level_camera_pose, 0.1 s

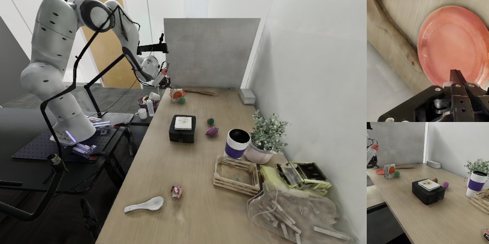R -109 475 1079, 65 72 24, -69 69 -22, 0. Camera 539, 0 62 78, 100 0 0
R473619520565572524431569478000

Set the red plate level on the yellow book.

R475619520566571523433570476000
